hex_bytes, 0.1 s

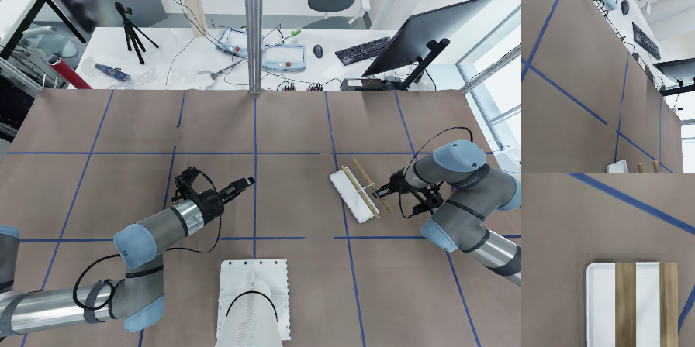R 463 681 176, -2 100 -3, -90 -4 -44, 16. L -33 526 162, 66 51 56, 52 -84 15, 46. Camera 814, 1 94 35, 100 -1 0

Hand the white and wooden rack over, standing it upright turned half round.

7FE80080A800800800FFF80080080080080080079E
